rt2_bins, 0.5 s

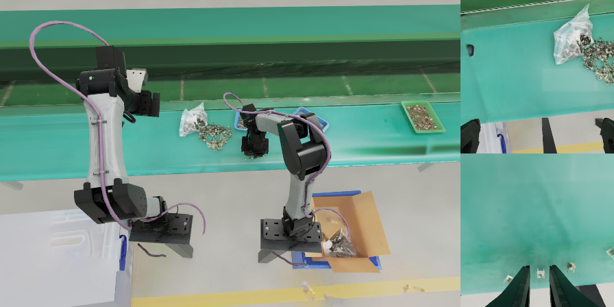R 291 -89 19, -2 2 -100, -3 -100 -2, 14. L 279 275 307, 48 1 -88, 0 -100 -2, 90. Camera -188 -9 894, 48 1 -87, 5 -100 2

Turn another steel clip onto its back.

0 128 128 128 128 128 128 212 128 128 128 128 128 128 0
